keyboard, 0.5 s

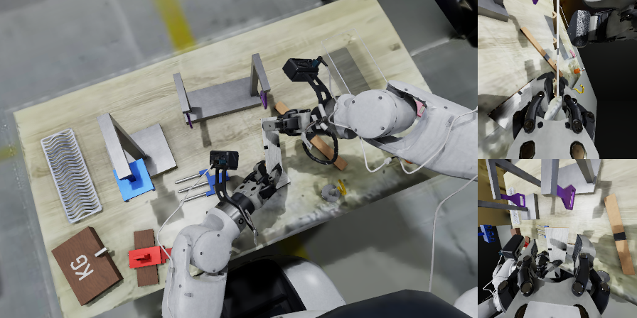R 84 728 278, -64 74 22, 76 56 32, 71. L 83 790 192, 63 30 72, 61 -76 -22, 7. Camera 908, 0 96 26, 100 0 0

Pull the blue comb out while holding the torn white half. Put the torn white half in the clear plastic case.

R> a10 f12 w3 L> x7
